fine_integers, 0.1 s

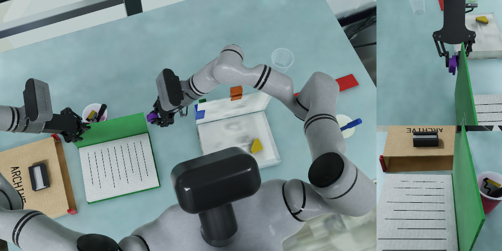R 372 31 130, 10 58 -81, 99 -9 6, 22. L 377 217 199, -1 -65 -76, -99 9 -7, 3. Camera -68 83 1194, 34 -12 -93, -32 -95 0
37231,3097,13030,-19578,-18232,-6998,2179,37738,21746,19857,17109,-19248,6995,298

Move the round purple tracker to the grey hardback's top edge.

38061,3068,13560,-19538,-18244,-6991,0,37729,21810,19799,17128,-19238,6983,2756
